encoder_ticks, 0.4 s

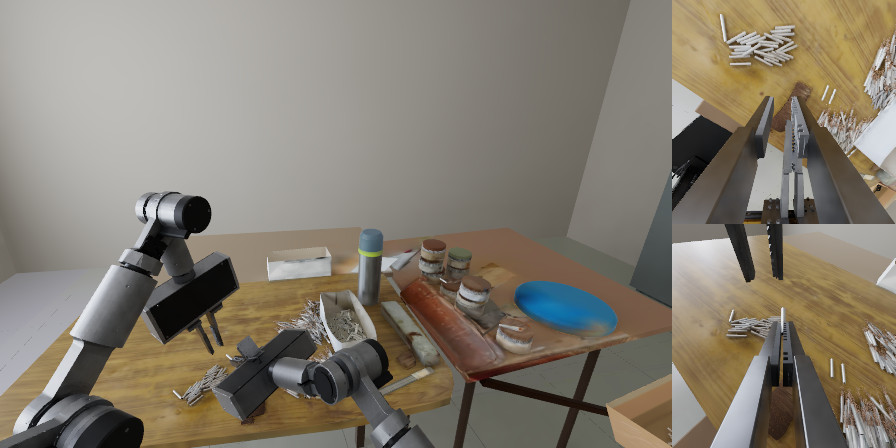R joints 151 -119 -113 -47 14 50 -18, 640 197 103, 62 62 -48, 75 -64 16, 2. L joints -152 -107 101 -70 -5 121 -77, 650 241 135, 18 -12 -98, 78 -59 21, 15. Torso joints 554. Base. Camera 128 1 581, 94 0 -34, 0 -100 1
3761,689,765,1515,2209,2617,1842,2,317,832,3196,1255,1986,3424,1175,15,554,0,0,2048

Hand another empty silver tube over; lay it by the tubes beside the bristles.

3823,698,772,1703,2165,2535,2029,0,317,832,3196,1255,1986,3424,1175,14,554,0,0,2048
